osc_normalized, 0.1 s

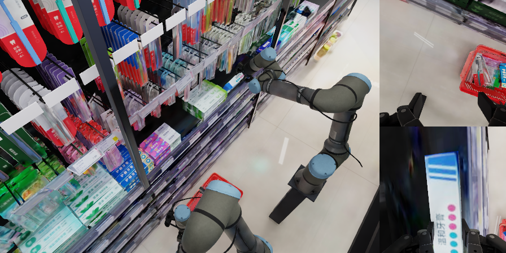R 673 -576 888, 48 -3 -88, -88 6 -48, 44. L 380 287 531, 0 0 -100, 39 -92 0, 88. Camera 112 540 2054, 38 -43 -82, -75 -66 0

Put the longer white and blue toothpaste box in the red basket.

[-0.148, 0.022, 0.013, 0.002, 0.035, -0.016, 0.92, 0.000, 0.000, 0.000, 0.000, 0.000, 0.000, -0.99]
